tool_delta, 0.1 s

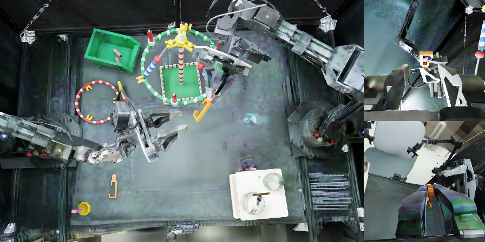R 76 657 203, -26 25 -93, -82 -57 7, 7. L -1 688 148, 92 -4 39, -31 55 78, 46. Camera 1052, 0 98 21, 100 0 0

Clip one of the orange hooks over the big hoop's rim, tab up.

R485489470501486515493 L531515463486515494501
